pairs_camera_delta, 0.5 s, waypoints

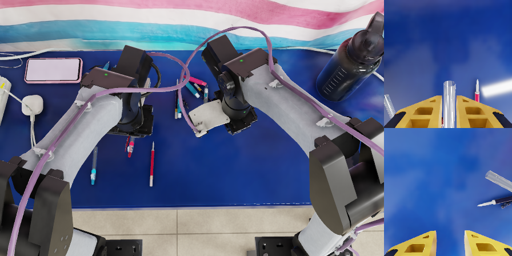R 87 -19 836, -2 31 95, -41 -87 27, 21. L -129 -1 825, 0 25 97, 99 11 -3, 8. Camera 847, 1 -33 -94

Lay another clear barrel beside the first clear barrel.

R: position x=-43 y=-38 z=+19 rotation rx=-0.7 ry=+4.1 rz=+12.1 grip=+1 | L: position x=-48 y=+28 z=+2 rotation rx=+2.8 ry=-0.7 rz=-2.2 grip=-8
